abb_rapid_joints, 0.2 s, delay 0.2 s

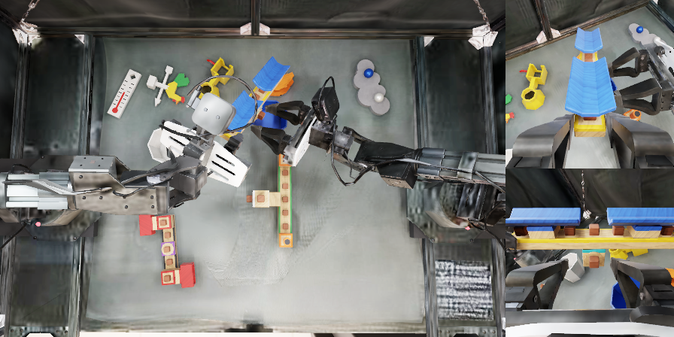R joints -17 3 46 12 -37 22, 163 -16 171, 40 88 -24, 74 -47 -48, 55. L joints 1 -3 12 39 60 -75, 119 50 245, 54 -38 -75, -50 -86 7, 31. Camera -8 10 864, 10 -1 -100, 1 -100 1
T_ROB_R: MoveAbsJ [-16.9,2.8,46.0,12.0,-37.2,22.0], vmax, fine, tool0;
T_ROB_R: g_MoveTo 55.1;
T_ROB_L: MoveAbsJ [0.7,-2.9,12.3,39.1,59.5,-75.4], vmax, fine, tool0;
T_ROB_L: g_MoveTo 30.6;

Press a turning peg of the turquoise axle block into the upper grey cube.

T_ROB_R: MoveAbsJ [-18.3,8.5,42.4,9.9,-41.5,24.4], vmax, fine, tool0;
T_ROB_R: g_MoveTo 55.8;
T_ROB_L: g_MoveTo 17.4;
